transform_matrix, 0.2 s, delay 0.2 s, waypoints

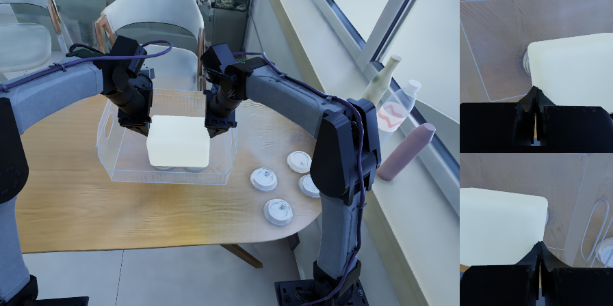R 397 -67 129, 42 18 -89, 4 -98 -18, 0. L 406 100 123, 39 -28 -88, -17 -96 23, 0. Camera -127 2 679, 63 -16 -76, -10 -99 12
right matrix: 0.909 0.037 0.415 0.397 -0.043 -0.982 0.181 -0.067 0.415 -0.183 -0.891 0.129; gripper: 0.000
left matrix: 0.907 -0.169 0.387 0.406 -0.061 -0.959 -0.275 0.100 0.417 0.226 -0.880 0.123; gripper: 0.000

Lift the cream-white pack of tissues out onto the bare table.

right matrix: 0.885 0.048 0.463 0.361 -0.061 -0.974 0.219 -0.063 0.462 -0.222 -0.859 0.190
left matrix: 0.887 -0.184 0.423 0.369 -0.060 -0.955 -0.289 0.105 0.458 0.231 -0.859 0.187
